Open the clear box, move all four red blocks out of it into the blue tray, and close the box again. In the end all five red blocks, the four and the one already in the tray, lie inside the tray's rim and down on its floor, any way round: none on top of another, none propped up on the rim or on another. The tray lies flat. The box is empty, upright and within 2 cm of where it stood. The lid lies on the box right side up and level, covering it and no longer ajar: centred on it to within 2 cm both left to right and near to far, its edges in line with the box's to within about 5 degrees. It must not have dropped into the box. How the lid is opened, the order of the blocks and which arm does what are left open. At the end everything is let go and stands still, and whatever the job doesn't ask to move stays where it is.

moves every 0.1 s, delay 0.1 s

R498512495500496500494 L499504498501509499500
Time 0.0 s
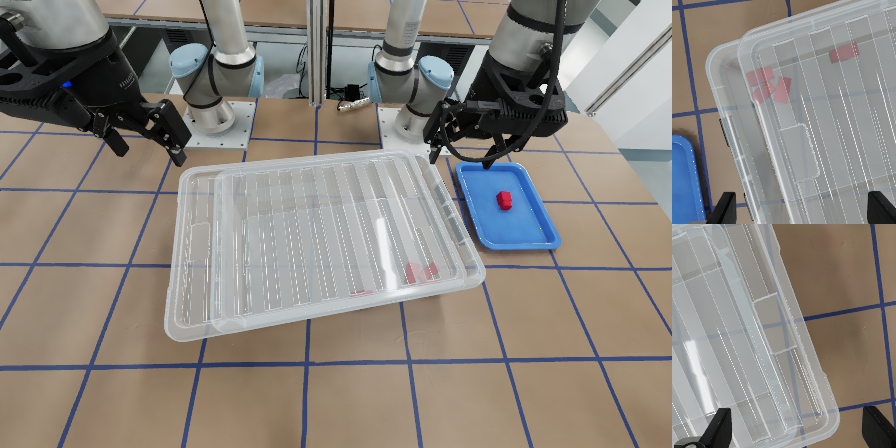C560 R432586324498600498401498516088 L558588330502600496400503509088

R496523490501493500494 L498508496501518498500
R493546480501486499482 L495515493503535495500
R490564472502481499482 L493522490504549493500
R488577466502477499473 L492527488505561492500
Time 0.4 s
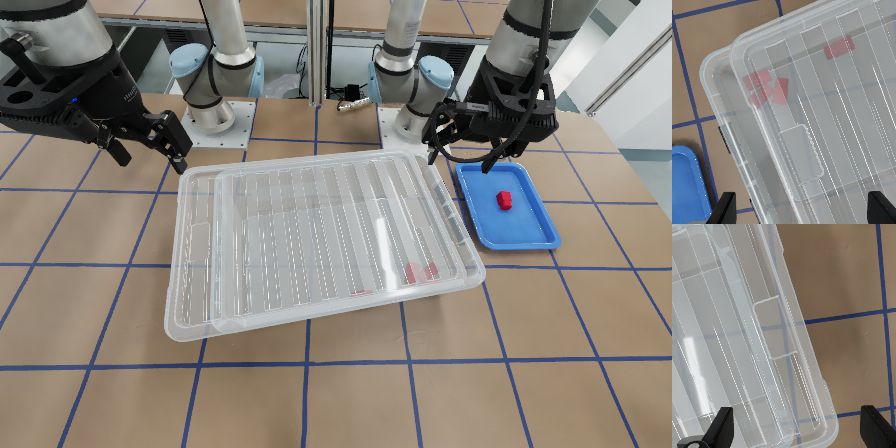C560 R431591322498600498401498510084 L557590329504600497403504522088

R487585463502474499477 L491530486505568491500
R488577467502476499476 L490532485506572491495
R490567472501479499484 L490532485506573491495
R493547481501486499488 L490533485506574490493
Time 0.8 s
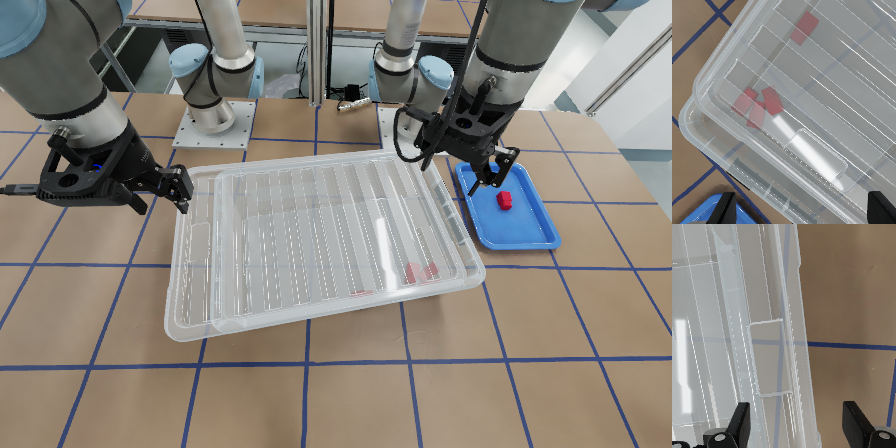C560 R428607314499600499400499492066 L556596327508600497423508564088

R495530488501491499495 L490533485506574490490
R497516494500495500500 L490532485506574490494
R498508497 L490532485506573490500
R499504499 L491528487505563492500
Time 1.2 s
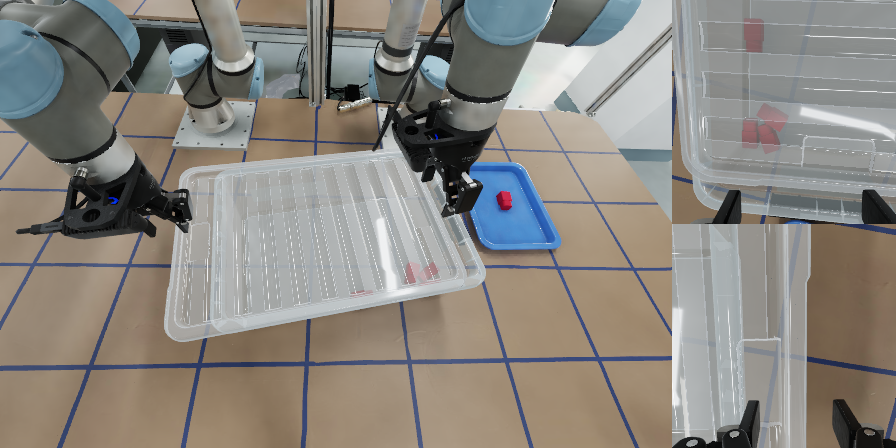C560 R427618310500600500402500481053 L553604322515599495483508598081

R499502499 L492524489504553493500
R500502500 L494516492503536495500
R500501500 L496510495502522497500
L498506497501512498500
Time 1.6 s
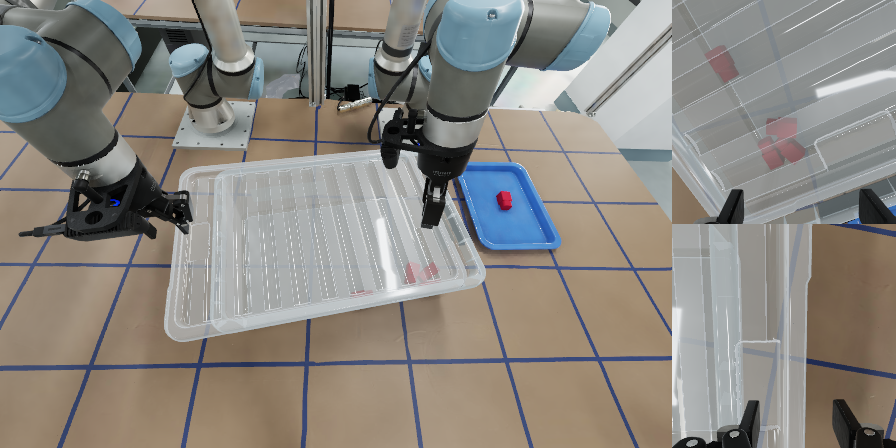C560 R427619309500600500402500480053 L552610320517598491526504596079

L499503499501506499500
L499502499
hold
hold
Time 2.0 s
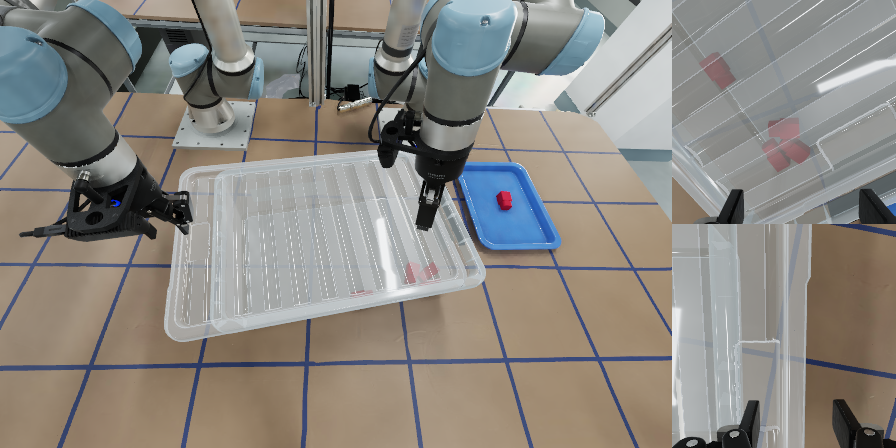C560 R426619309500600500402499480053 L551611319518598490536503593079

hold
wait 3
R500513501500501499500
R500527501
R500536501
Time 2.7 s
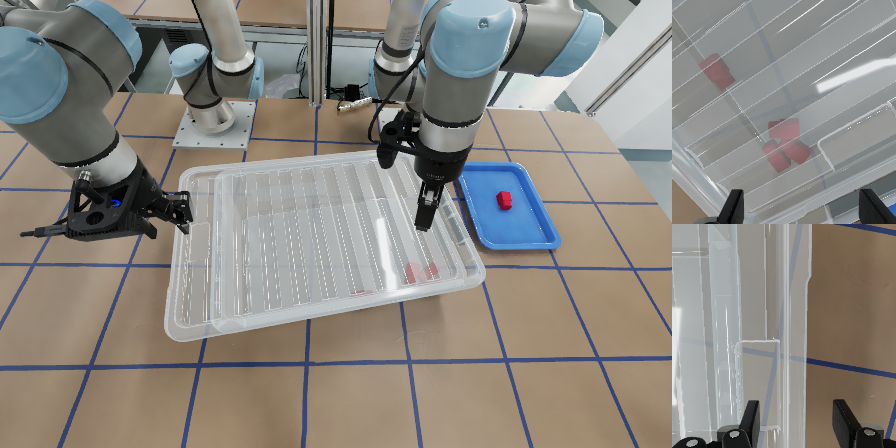C560 R427620310500600500402500480053 L551611319518598490536503593079

R499540501
R499532501
R499522501
R499513500501500500460
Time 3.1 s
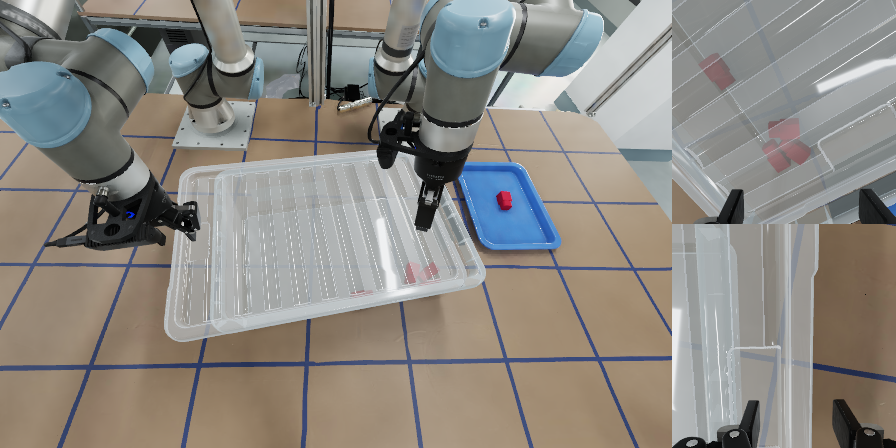C560 R427628310500600500402500481053 L551611319518598490536503593079

R499506500501500500460
R499503500500500500460
hold
R499499500500500500460
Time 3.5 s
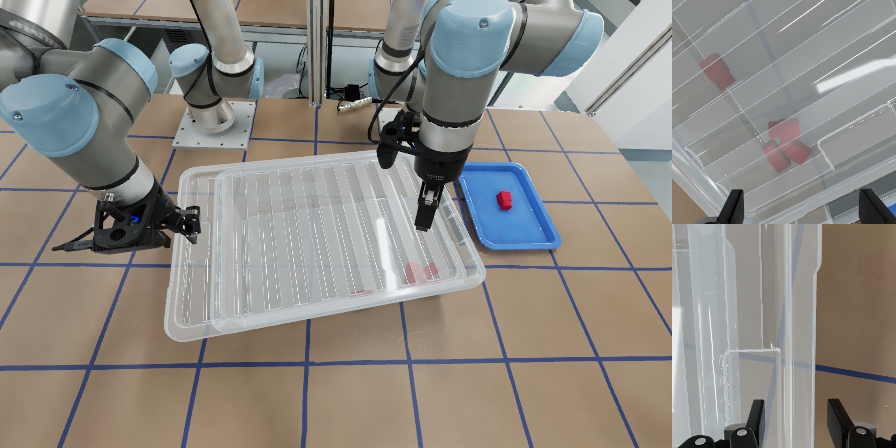C560 R427630310500600500402500481038 L551611319518598490536503593079

R499497500500500500470
R500497500500500500476
R500497500500500500476
R500497500500500500476
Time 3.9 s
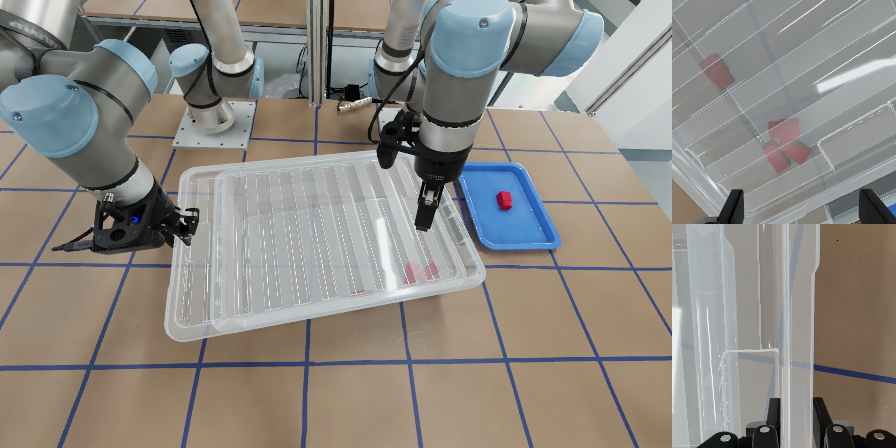C560 R426631310500600500402500481024 L551611319518598490536503593079

R500497500
R500497500
R500497500
R500497499
R500498499
hold
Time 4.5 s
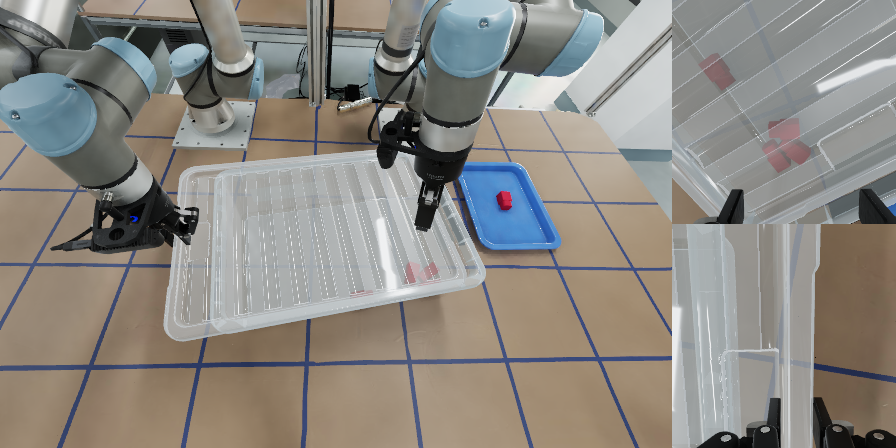C560 R426630310500600501402500481024 L551611319518598490536503593079

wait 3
R493500499
R486499498
R469499495
R456499492
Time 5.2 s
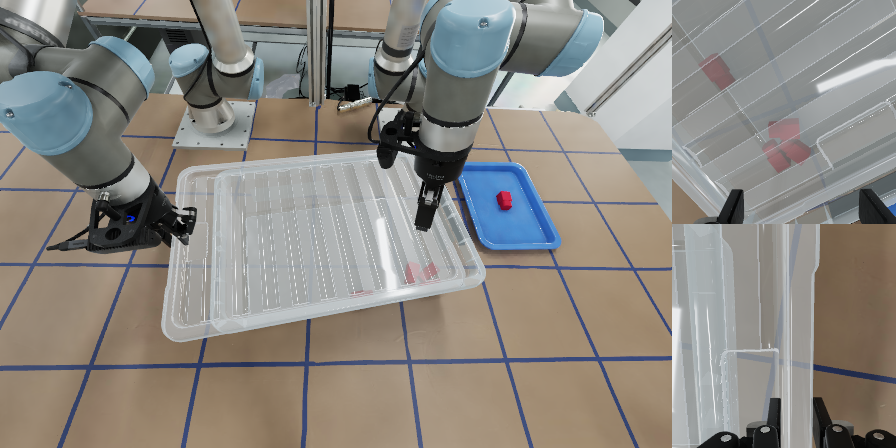C560 R425630310500600500402500481024 L551611319518598490536503593079

R440500489
R428500487
R420501486
R415502486
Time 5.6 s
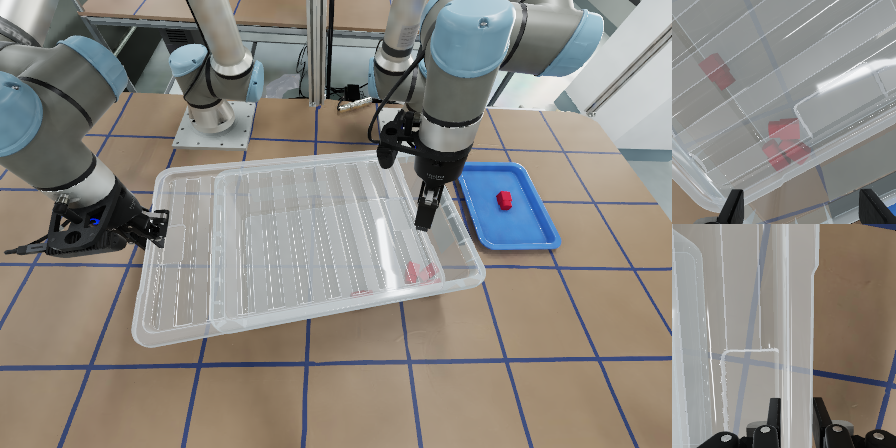C560 R412629307500600500402500481024 L551611319518598490536503593079

R412502485
R411502485
R411502485
R410502485
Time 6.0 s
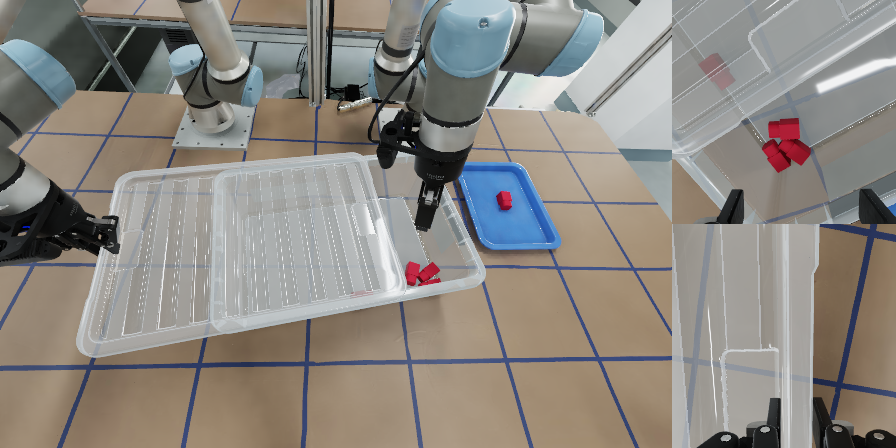C560 R394629304500600500402500481024 L551611319518598490536503593079

R411502485 L502513499499501499500
R411502485 L503526497498501497500
R422502487 L507550494497502495500
R432502489 L509570491497503492500
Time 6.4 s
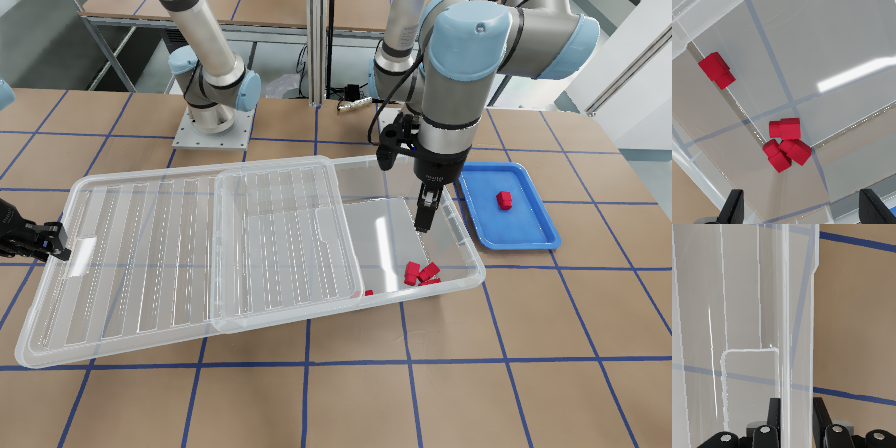C560 R370629299500600500402500481024 L552613319519598489536503593079

R453502493 L510587489496504491500
R470503496 L511597488496505489500
R484503498 L511600488496505489500
R492503500 L511602489496505489500
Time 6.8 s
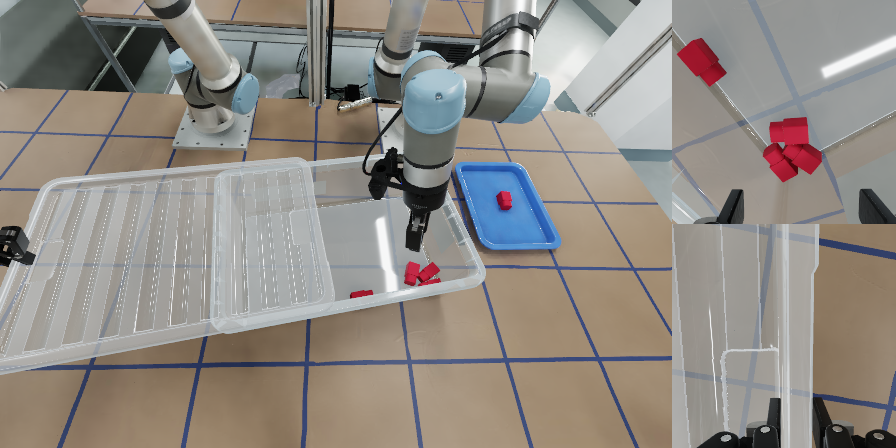C560 R358629297500600500402500481024 L554629316524596486539504592079

R496503500 L510588491496504490500
R498502501 L509575493497504492500
R499502501 L506552496498503494500
L503533498499502496500
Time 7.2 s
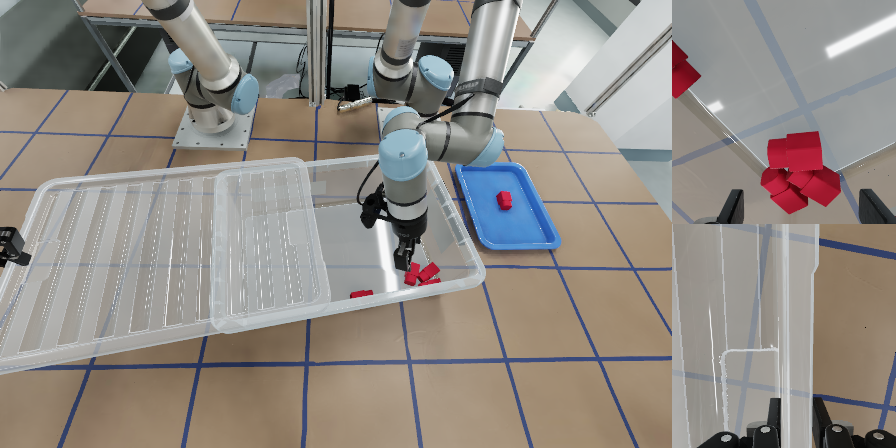C560 R356629297500600500402500481024 L557654313532593481543503590079

L501519499
L500510500
L500506500
L500503500
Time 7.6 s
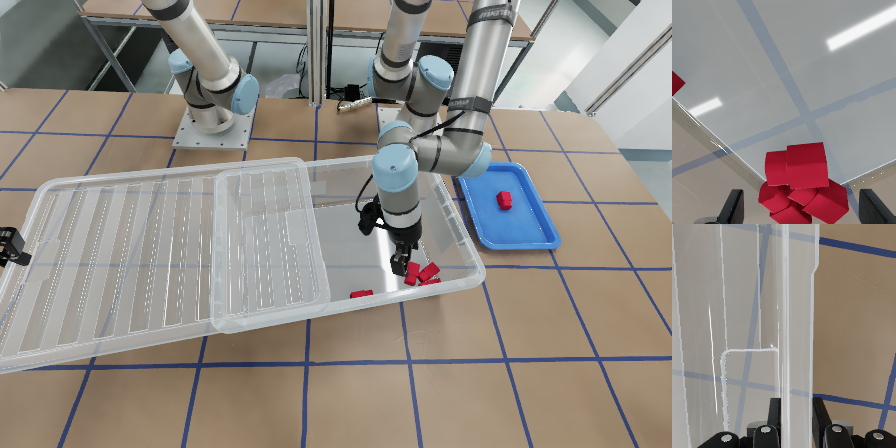C560 R355629297500600500402500481023 L557659312534592480544503590079

L500502500
hold
hold
hold
